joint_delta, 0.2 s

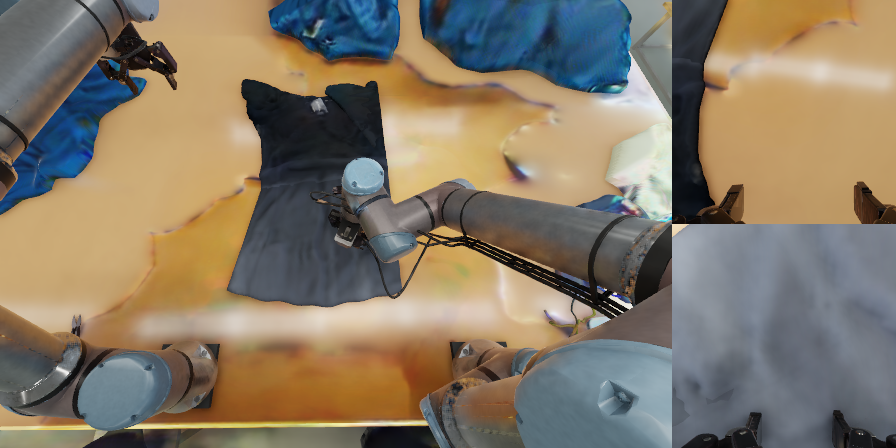R joints 114 -77 127 -140 -89 49, 352 -51 18, -1 1 -100, 41 91 0, 56. L joints 86 -69 75 -95 -90 -14, 650 442 259, 0 0 -100, -17 99 0, 87. Camera 77 1 759, 39 -1 -92, -1 -100 0

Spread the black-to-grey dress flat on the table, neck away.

R500496499506501501499
